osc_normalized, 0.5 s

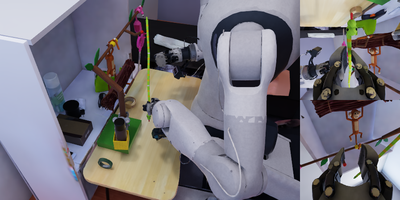R 330 -165 260, 91 41 -11, -39 91 12, 31. L 296 39 170, 49 -66 -57, 84 53 11, 7. Camera 53 802 957, 22 -69 -69, -95 -30 0

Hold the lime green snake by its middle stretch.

[-0.013, 0.341, 0.106, 0.092, 0.078, 0.057, 0.52, 0.059, -0.049, 0.088, -0.245, 0.031, 0.102, 1.00]
